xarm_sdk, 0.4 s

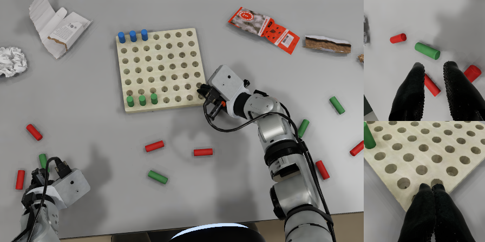R 407 -61 23, 59 64 -49, 74 -67 1, 0. L 246 273 47, 67 9 -73, -68 -31 -66, 18. Camera 7 31 963, 34 -4 -94, -11 -99 0
right.set_servo_cartesian([407.3, -60.8, 23.1, 178.5, -60.7, 49.4])
right.set_gripper_position(0)
left.set_servo_cartesian([246.0, 272.7, 46.8, -137.8, -8.3, -73.1])
left.set_gripper_position(195)

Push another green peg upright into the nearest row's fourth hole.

right.set_servo_cartesian([401.8, -63.9, 14.4, 180.4, -59.0, 47.6])
left.set_servo_cartesian([243.7, 276.5, 44.6, -145.8, -27.9, -42.2])
left.set_gripper_position(184)
